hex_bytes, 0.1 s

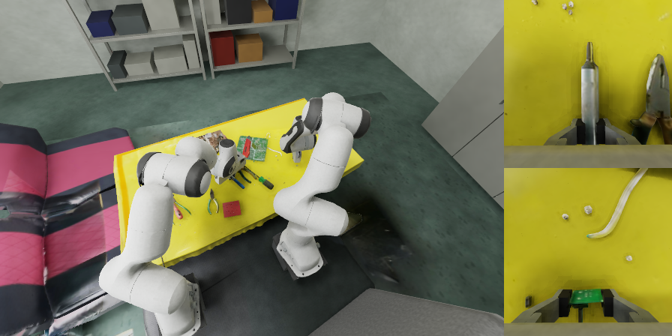R 252 1032 857, 0 100 0, -3 0 100, 33. L -118 1039 696, 0 100 0, 71 0 70, 11. Camera 1056, 0 81 59, 100 0 0

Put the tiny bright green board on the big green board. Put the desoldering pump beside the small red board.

86F816786800800800FFF7947EB7888087FE86BFFF
